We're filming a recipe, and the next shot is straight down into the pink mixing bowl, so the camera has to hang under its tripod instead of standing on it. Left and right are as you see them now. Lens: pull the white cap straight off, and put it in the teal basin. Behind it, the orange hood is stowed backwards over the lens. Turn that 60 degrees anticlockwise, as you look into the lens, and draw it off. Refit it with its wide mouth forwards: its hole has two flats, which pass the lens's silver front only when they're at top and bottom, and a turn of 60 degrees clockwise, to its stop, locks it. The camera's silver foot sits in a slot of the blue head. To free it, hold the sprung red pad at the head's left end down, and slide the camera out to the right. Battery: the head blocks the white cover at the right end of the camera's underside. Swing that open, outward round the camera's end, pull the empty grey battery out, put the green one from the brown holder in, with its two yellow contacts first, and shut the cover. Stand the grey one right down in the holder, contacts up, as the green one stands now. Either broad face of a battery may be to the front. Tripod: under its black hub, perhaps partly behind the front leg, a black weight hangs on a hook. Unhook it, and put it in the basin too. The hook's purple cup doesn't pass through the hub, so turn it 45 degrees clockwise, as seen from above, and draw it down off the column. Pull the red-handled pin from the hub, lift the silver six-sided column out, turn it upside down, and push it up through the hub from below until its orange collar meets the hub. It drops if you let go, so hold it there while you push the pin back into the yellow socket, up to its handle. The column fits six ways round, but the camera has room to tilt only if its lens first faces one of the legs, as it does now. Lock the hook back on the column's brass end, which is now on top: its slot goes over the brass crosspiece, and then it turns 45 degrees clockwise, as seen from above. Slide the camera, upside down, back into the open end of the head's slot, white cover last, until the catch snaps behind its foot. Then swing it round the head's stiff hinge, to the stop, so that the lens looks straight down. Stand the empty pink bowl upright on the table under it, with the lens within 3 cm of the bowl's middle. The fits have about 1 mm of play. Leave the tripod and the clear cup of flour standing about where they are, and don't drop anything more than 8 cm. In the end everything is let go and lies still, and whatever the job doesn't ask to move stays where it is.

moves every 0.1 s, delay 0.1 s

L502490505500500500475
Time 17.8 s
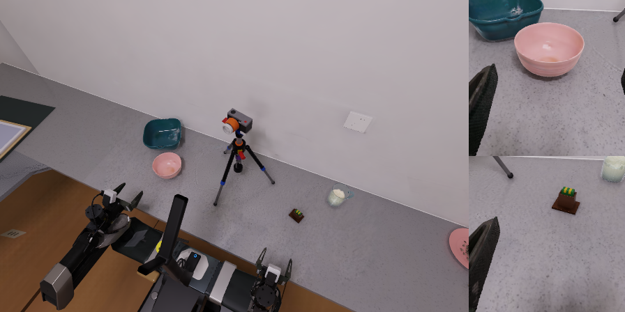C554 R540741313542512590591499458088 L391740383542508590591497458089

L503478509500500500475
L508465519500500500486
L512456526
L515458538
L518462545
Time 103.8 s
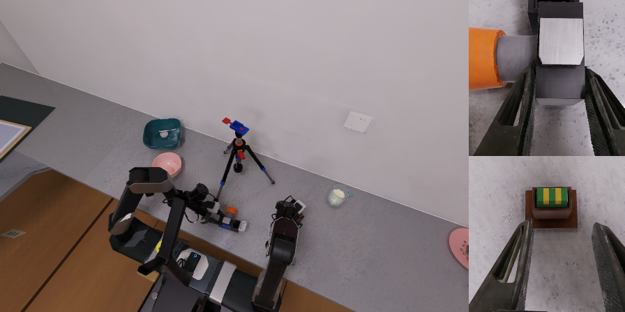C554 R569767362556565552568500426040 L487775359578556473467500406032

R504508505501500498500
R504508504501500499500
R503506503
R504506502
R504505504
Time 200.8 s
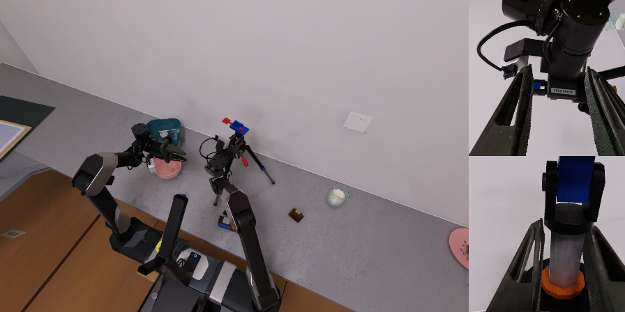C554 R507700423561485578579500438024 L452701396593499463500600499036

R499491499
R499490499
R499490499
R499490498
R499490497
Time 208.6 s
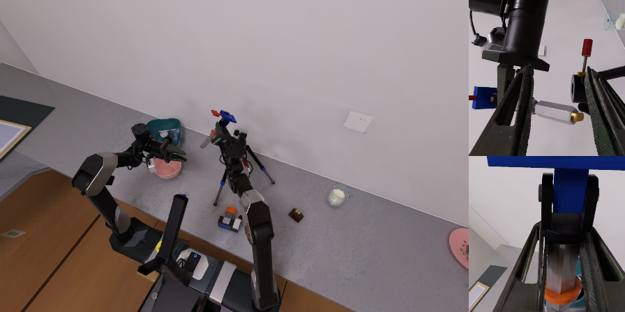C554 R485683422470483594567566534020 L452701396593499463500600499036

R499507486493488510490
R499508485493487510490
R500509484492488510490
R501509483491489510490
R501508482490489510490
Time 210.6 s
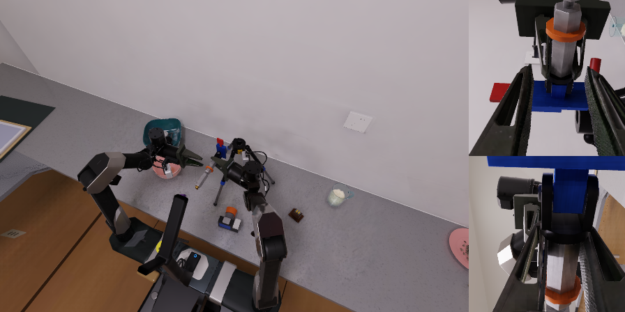C554 R479701392419500559502600502020 L469701390593499463501600499036

R502500498 L507502498
R502500498499500501490 L508501498
R502501497498500501490 L509501496
R502500498 L506502497
R503500499 L504502498
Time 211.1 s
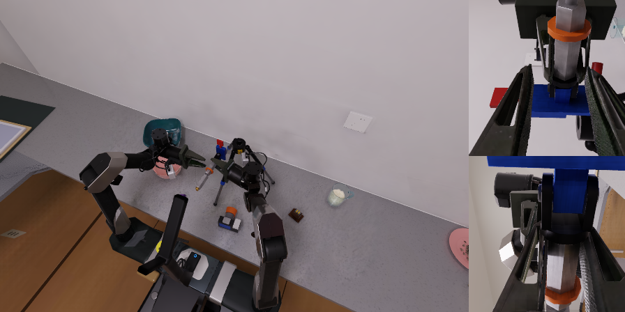C554 R478702391418501557500600499020 L471701388593499463501600499036

R502499500 L502502500
R502500501 L502502500
R502500501 L502502499
R502499501 L502501499
R502500501
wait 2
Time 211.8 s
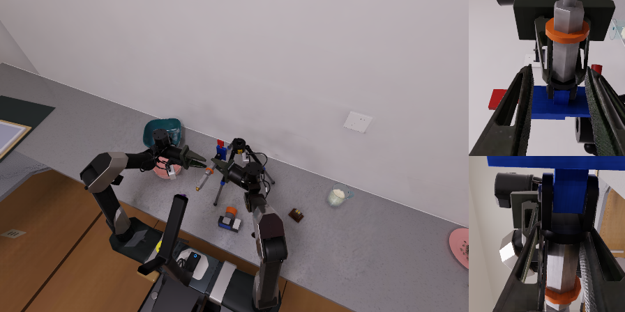C554 R479702391418501558500600499020 L472701388593499463500600499036

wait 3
L506501499
L512502497499501500500
L510502496
L509502497
L509500497
L509500496
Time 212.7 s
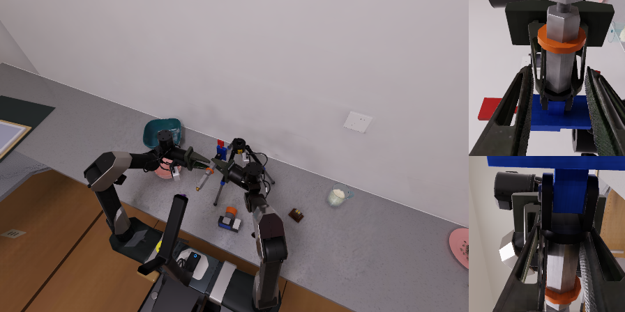C554 R479702391418501558500600499020 L477702387593500462500600498036

L506500497499501500500
L506499497
L506499498
L507500497
L505500498
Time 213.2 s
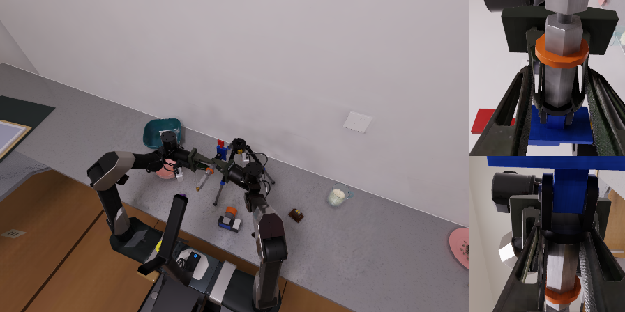C554 R479702391418501558500600499020 L480702386592500462500600498036

L503500498
L503499499
L502499499
hold
L500500500500500500464
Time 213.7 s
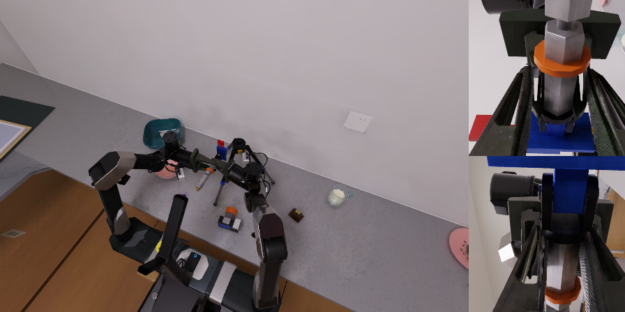C554 R479702391418501558500600499020 L481702385592499461500600498036

L500500500500500500464
L500500500500500500479
L500500500500500500480
L500500500500500500480
L500500500500500500480
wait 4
R500499500500500500515
R500500500500500500515
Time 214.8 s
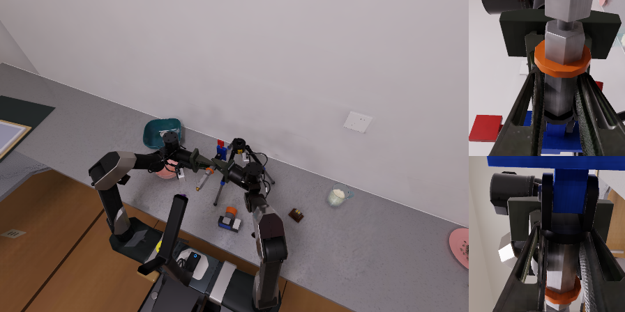C554 R479702391418501558500600499020 L481702385592499461500600498020

R500500500500500500513
R500502500
R500502500
R499502500
R499502500
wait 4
R510501494 L499499501
R519501488 L498500501
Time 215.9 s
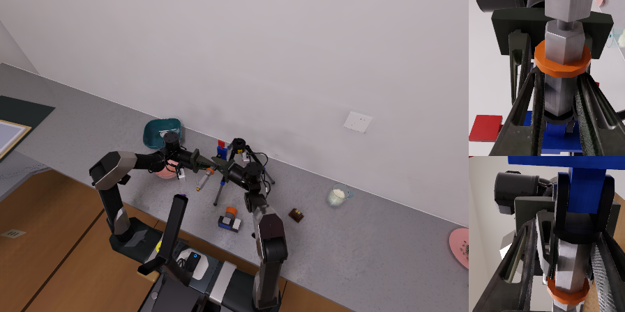C554 R480701390418500557500600500034 L481703385592500461499600497020

R528502486500503500500 L495508504497498502490
R531504487501506500500 L491515508494497503490
R524509495501510500500 L487523514491496504490
R517512503500513500500 L485528518489495505490
R510513504500511501500 L487529517490495506490
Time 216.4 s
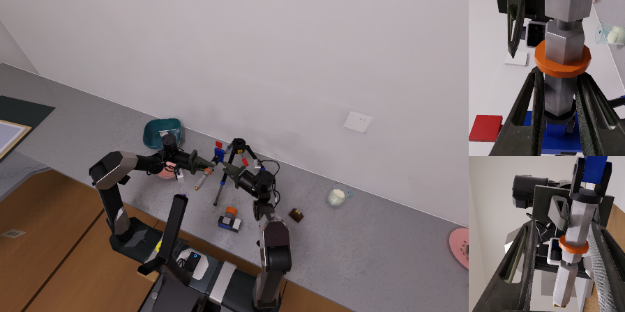C554 R490703386424499565500600501034 L478709388594501465495599487020

R509514504500510501500 L492530519490495506490
R510516505500512500500 L495529521489496505490
R509517505499511500500 L497529522489496505490
R512519503499513501500 L497528521491496504490
R516520503500517501500 L497524519492496503490
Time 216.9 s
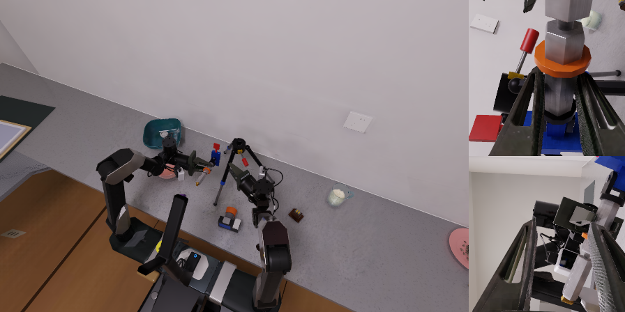C554 R497709389440497580499600503034 L475723398596504472487594469020

R518520499500517501500 L498515511472497508490
R518519496500517502500 L499507504452497512490
R521518494500517502500 L499500500447498513490
R521518491500517502500 L499499500447498512490
R519515494500515502500 L500510511467497508490
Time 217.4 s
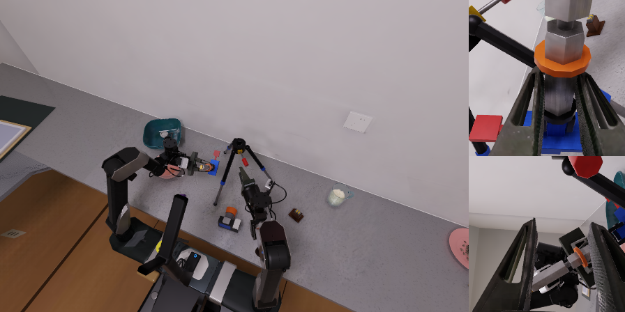C554 R509716388473493596497600507034 L475729401597505475475537410020

R515512497500512502500 L501521521486496504490
R508509499500508501500 L501521519493496503490
R502505506500503501500 L502523520493496503490
R498502513501501501500 L502522522491496502490
R499501517 L502528527490495503490
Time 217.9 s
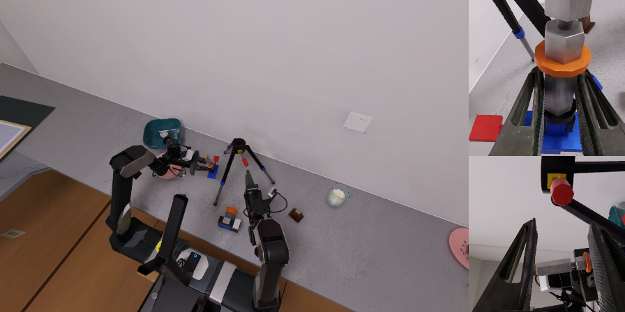C554 R513719388485491599496600508034 L476737408598506479479520404020

R499502512501501500500 L501521518494497503490
R499502507 L505518518494497502490
R498503505 L510518522493497501490
R498502505 L512525527492496502490
R498502504 L519526522492496503490
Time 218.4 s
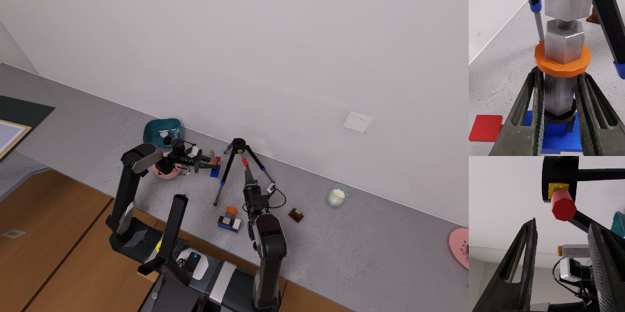C554 R513718392486489598495599510034 L479747418598507484484506402020

R499502502 L526521516493497502490
R499502500 L532511505497500501490
R500502500 L537506496
L536501493
L531499494
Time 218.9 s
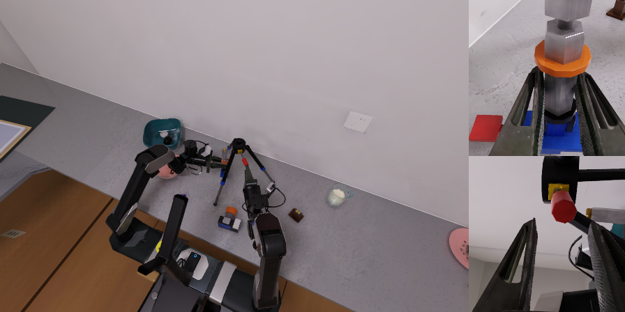C554 R513718393486489598495599510034 L492756424599510488488498401020

L524500495
L519500496
L516499497
L514499497
L511499497
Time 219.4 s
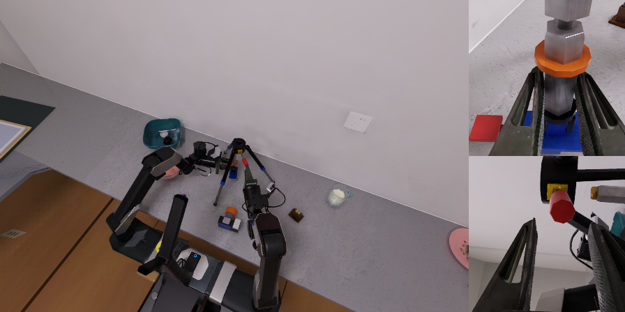C554 R513719393486489598495599510034 L502756422599510488488498401020

L509499497
L509499497
L507498498
L507498498
L507499498
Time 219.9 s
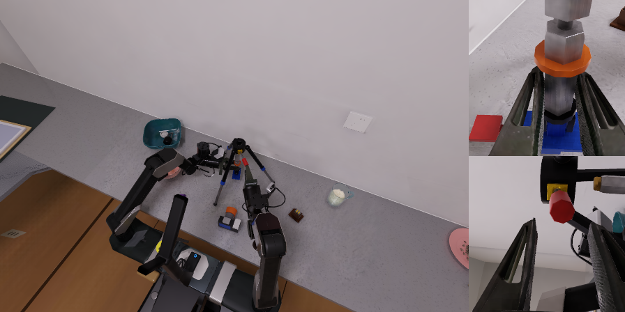C554 R513719393486489598495599510034 L506756421599510487487498401020

L505499498
L503499498
L502498499
L501498499
L501498499
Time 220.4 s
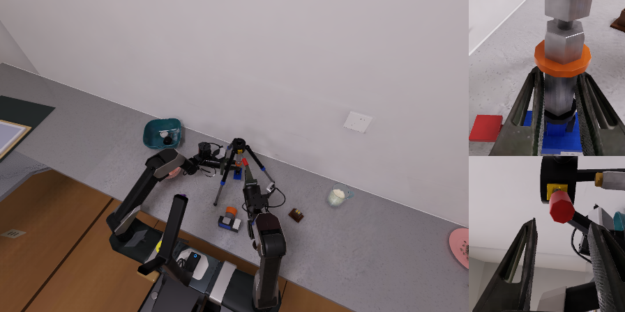C554 R513719393486489598495599510034 L507757421599510487487498401020

L501498499
L501498499
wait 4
R500499507 L499496501
R500499513501499500500 L498494501501499499490
R500499514 L497493502
R500501512 L497493502
R500500510 L498494502502500499490
R500499509 L498495502
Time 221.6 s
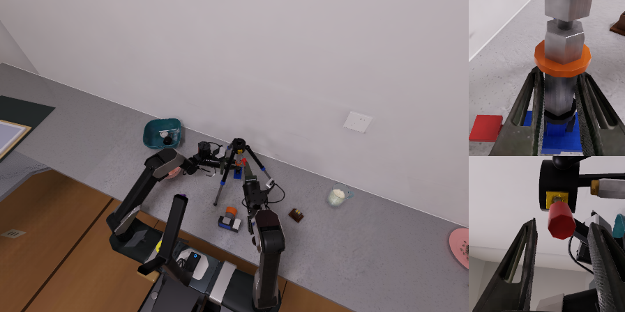C554 R512718398486489598495599511034 L507755421599509488488499401020

R500499507 L498495502
R500499507 L498493502
R500500507 L499491502
R500500505 L499492501
L499494501
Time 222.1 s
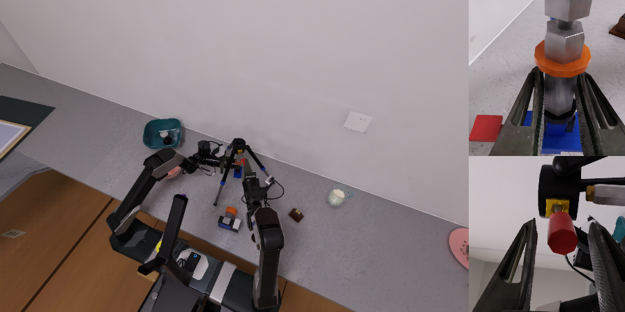C554 R512718401486489598495599511034 L507753421599509488488499401020

L499497502
L499499502
L499499501
L499499501
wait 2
L498499500
L498498500
L498496501501499499490
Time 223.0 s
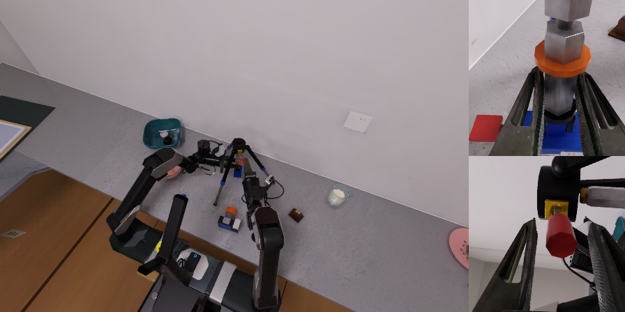C554 R512718401486489598495599511034 L507751421599509487487500401020

L499493502
L500492501
L501492499
L501492499
L501492500
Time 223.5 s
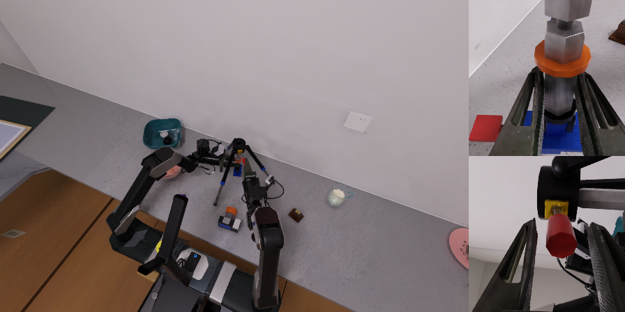C554 R512718401486489598495599511034 L506749421599508488488500401020

L501492500
L501490500
L501487501
L501484501
L500482501
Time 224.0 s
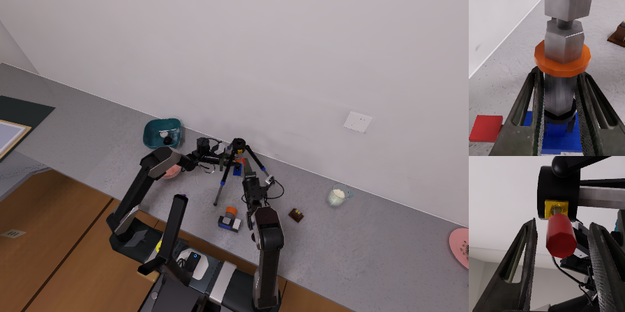C554 R512718401486489598495599511034 L506746421599509488488500401020

L500482501
L500483500
L500483500
L500484501
L501480501
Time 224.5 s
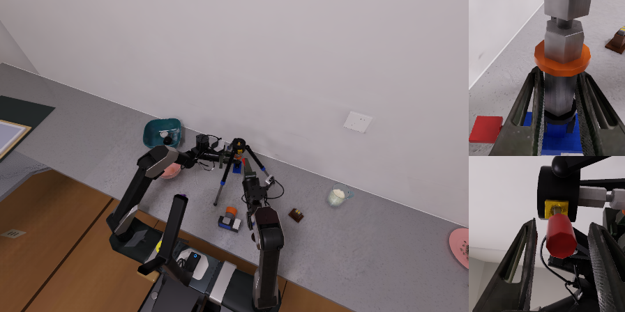C554 R512718401486489598495599511034 L506742421599510488488499401020

L501476501502500498490
L501471501503500497490
L501467502503499496490
L501463502503499494490
L500460503504499494490
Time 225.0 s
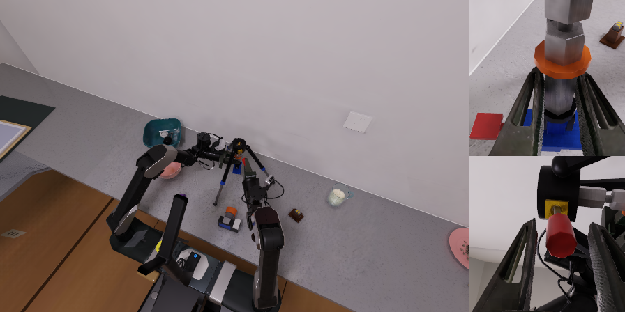C554 R512718401486489598495599511034 L506741420598514486486496401020

L500457503505499493490
L500455502506499492490
L500453502506499492490
L499452502506499491490
L499450502507499491490
